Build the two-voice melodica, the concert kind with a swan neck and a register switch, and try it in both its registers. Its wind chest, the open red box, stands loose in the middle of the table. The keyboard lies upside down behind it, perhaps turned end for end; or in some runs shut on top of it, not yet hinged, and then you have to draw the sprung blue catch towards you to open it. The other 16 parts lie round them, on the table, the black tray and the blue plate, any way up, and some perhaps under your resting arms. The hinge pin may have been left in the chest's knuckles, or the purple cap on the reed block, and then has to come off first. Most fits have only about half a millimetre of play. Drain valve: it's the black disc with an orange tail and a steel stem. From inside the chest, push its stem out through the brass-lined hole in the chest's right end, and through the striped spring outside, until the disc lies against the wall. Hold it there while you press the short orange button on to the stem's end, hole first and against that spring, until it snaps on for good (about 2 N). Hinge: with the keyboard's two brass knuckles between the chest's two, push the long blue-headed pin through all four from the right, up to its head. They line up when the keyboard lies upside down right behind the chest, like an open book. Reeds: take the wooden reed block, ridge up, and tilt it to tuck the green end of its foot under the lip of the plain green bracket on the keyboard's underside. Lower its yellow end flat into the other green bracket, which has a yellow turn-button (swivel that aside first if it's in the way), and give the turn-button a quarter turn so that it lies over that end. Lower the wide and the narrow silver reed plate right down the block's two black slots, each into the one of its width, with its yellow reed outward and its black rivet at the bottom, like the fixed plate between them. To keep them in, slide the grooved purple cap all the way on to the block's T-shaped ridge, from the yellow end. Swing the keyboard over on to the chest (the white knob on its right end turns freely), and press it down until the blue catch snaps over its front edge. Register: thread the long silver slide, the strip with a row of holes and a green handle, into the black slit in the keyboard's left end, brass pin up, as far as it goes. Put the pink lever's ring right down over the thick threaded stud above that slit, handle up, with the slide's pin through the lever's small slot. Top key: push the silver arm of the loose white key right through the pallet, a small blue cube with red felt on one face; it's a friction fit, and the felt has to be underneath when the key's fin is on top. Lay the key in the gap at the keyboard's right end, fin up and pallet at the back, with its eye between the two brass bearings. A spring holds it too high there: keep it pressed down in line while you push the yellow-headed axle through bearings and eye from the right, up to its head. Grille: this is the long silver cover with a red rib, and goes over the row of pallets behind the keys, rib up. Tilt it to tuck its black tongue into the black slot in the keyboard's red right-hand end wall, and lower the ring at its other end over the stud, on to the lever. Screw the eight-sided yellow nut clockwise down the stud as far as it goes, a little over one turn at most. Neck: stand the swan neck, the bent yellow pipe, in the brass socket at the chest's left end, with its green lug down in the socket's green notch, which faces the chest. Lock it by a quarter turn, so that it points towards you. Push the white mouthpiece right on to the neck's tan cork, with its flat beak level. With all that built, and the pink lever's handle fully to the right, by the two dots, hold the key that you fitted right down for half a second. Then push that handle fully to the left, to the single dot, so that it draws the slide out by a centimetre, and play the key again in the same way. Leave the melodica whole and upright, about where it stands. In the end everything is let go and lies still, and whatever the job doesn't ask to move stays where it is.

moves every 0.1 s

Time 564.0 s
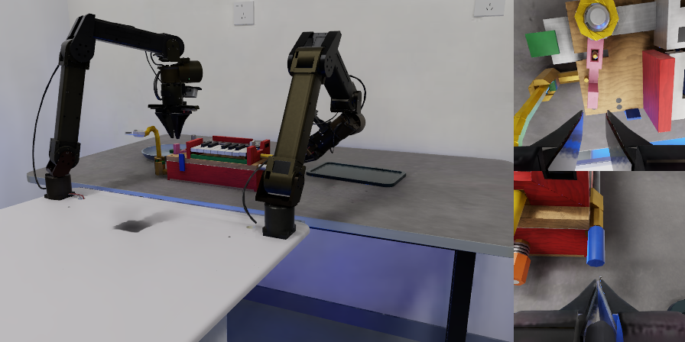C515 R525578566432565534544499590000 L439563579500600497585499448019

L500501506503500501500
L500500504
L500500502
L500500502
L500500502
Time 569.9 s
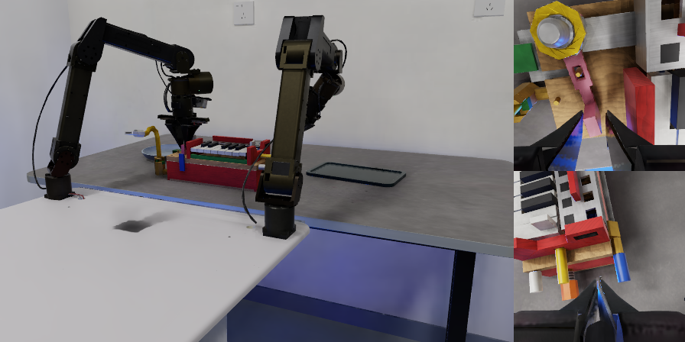C515 R518560562447583517559523577000 L446571577499600500585501448019

R493490492484513488500
R494491492486514487500
R494493492487514486500
R495494493488515486500
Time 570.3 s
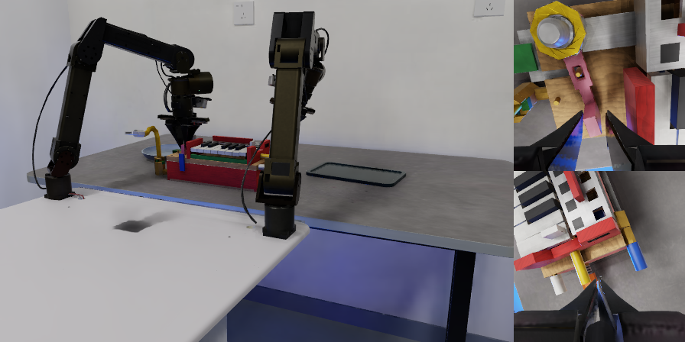C515 R514556560461592508574526562000 L446571577499600500585501448019

R495496494489516485500
R495496494490516485500
R495497495493516485500
R495497495495517484500
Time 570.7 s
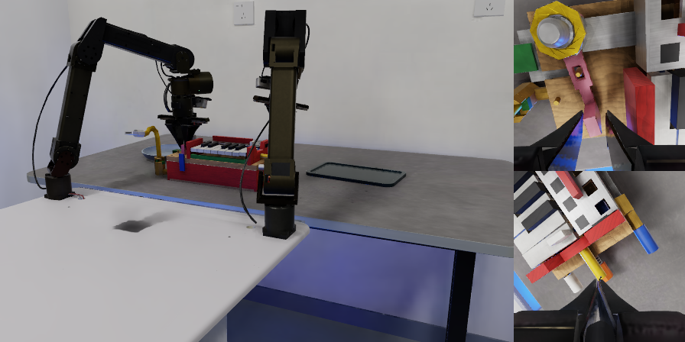C515 R509555558478598501588519544000 L446571577499600500585501448019

R495497496498518484500
R496497496500518484500
R497497498503519484500
R496496500506519484500
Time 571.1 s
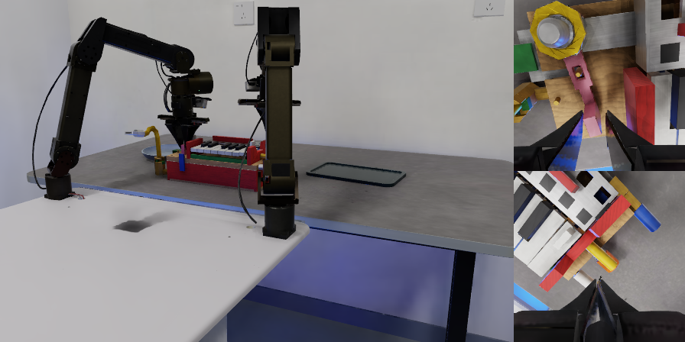C515 R505555554497600501597503525000 L446571577499600500585501448019

R496496500508519485500
R496495501510519486500
R497495502511519487500
R497495502513519488500
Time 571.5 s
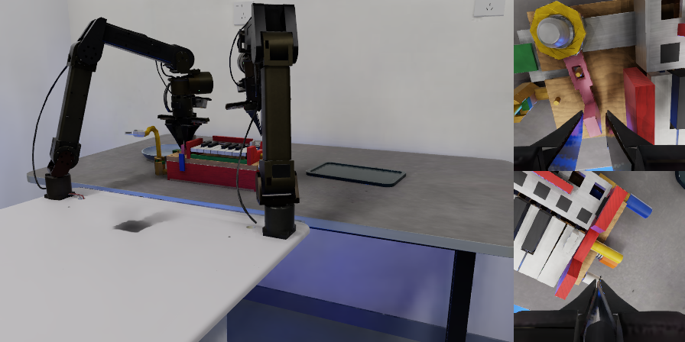C515 R501555552513599508599487503000 L446571577499600500585501448019

R497495502514519489500
R496494503516519489500
R496493503518518490500
R497493503519518492500
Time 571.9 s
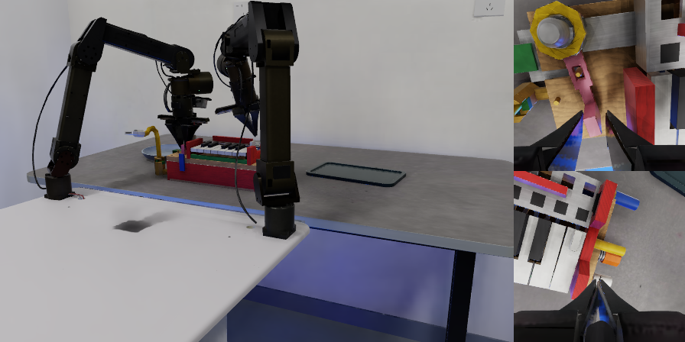C515 R497555551526595519595477481000 L446571577499600500585501448019

R497493504520517494500
R497494504520517494500
R496494504521516495500
R496494504522516496500
